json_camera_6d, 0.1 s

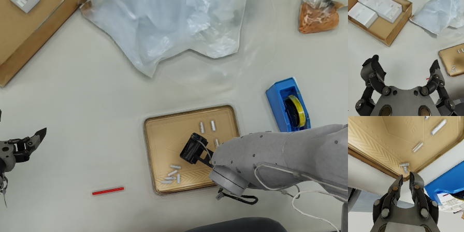R 147 124 1156, 8 9 99, 51 -86 4, 16. L -336 20 962, 9 -64 77, 99 12 -2, 121. Camera 1201, 0 -24 -97
{"right": {"position": [0.147, 0.124, 1.156], "rotation": [-0.858, -0.499, 0.117, 0.507, -0.861, 0.041], "gripper": 0.016}, "left": {"position": [-0.336, 0.020, 0.962], "rotation": [0.079, -0.762, -0.643, 0.992, 0.121, -0.020], "gripper": 0.121}}

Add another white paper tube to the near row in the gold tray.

{"right": {"position": [0.149, 0.125, 1.157], "rotation": [-0.866, -0.488, 0.114, 0.494, -0.869, 0.036], "gripper": 0.016}, "left": {"position": [-0.336, 0.020, 0.962], "rotation": [0.079, -0.762, -0.643, 0.992, 0.121, -0.020], "gripper": 0.121}}
